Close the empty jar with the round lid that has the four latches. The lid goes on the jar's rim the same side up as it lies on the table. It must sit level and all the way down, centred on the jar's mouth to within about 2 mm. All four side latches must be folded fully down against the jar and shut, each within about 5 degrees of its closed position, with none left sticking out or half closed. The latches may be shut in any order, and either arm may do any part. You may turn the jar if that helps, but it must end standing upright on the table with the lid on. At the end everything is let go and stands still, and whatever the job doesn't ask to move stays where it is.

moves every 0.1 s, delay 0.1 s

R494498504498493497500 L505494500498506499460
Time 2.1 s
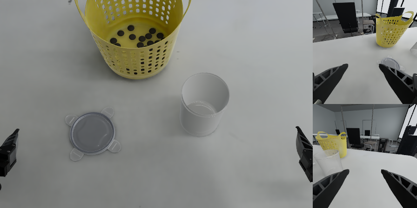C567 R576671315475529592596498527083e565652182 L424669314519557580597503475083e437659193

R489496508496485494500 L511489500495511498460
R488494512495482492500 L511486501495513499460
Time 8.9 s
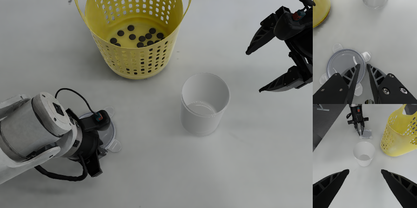C567 R547660337443582490481500598083e605612269 L470703314531594516546500411018e393617256

L500501499500500500494
L500501499500500500495
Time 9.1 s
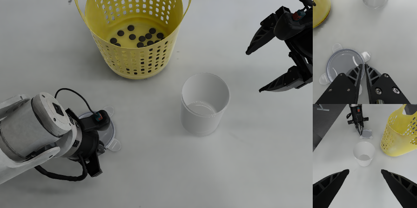C567 R547660337443582490481500598083e605612269 L470703314531594517546500411005e393617256

L500501499500500500495
L500501499500500500495
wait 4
L500492499
L500484500
L505468502
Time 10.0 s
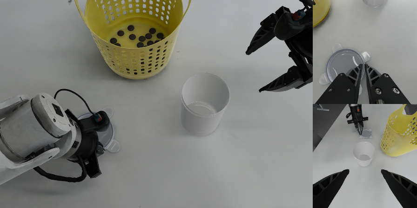C567 R547660337443582490481500598083e605612269 L469701313530594516546500411005e392617255

L509458503
L519451504
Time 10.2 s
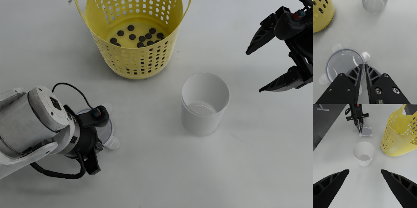C567 R547660337443582490481500598083e605612269 L470695314530594516547500412005e392615256

L525448505e506453527
L534451507
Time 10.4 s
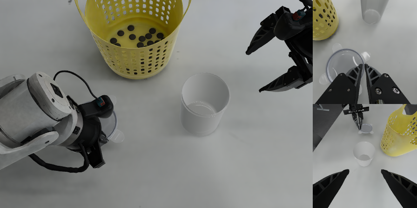C567 R547660337443582490481500598083e605612269 L474685314531594515547499412005e393609259

L539456509
L538470506501502500495
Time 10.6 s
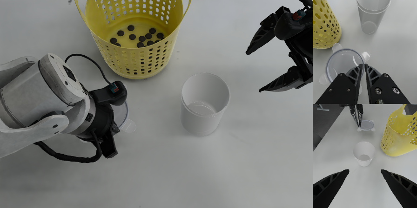C567 R547660337443582490481500598083e605612269 L482676315531594516547499412005e396600266

L532479508
L530484506e525481523
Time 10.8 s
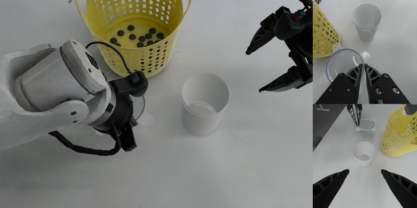C567 R547660337443582490481500598083e605612269 L489670316532594516546500411005e401595272

L521488505e518480515
L521491506
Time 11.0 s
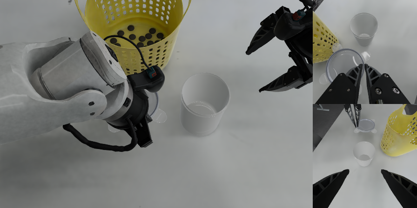C567 R547660337443582490481500598083e605612269 L495667317532594516546500411005e405592276

L529493506
L537490506
